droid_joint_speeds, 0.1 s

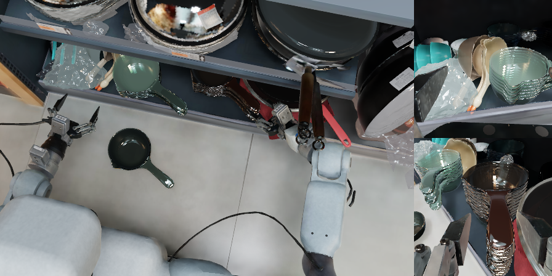R joints -54 35 19 83 35 -8 -57, 532 -278 219, 51 75 -43, 83 -56 0, 51. L joints 101 -73 -33 -129 -13 13 1, 427 217 240, 96 -14 -24, -15 -99 -2, 101. Camera 90 -231 1524, 23 5 -97, 22 -98 0

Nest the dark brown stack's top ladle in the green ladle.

[0.15, 0.09, -0.08, -0.08, -0.07, -0.05, 0.03, 0.49, 0.00, 0.00, 0.00, 0.00, 0.00, 0.00, 0.00, 0.00]
